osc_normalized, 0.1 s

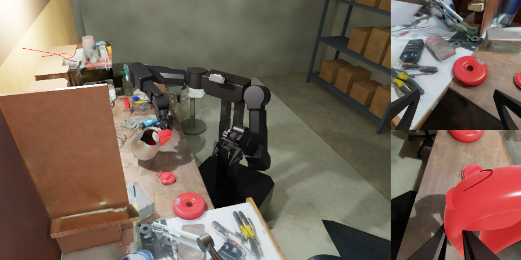R 492 -129 165, 33 51 -79, 87 -49 5, 19. L 551 238 210, 88 -7 -46, -12 -99 -7, 99. Base. Camera 1466 719 1077, -68 -47 -56, -57 82 0

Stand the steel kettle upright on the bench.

[0.029, -0.004, 0.014, 0.108, -0.032, 0.020, 1.00, 0.000, 0.000, 0.000, 0.000, 0.000, 0.000, -0.98, 0.000, 0.000, 0.000]
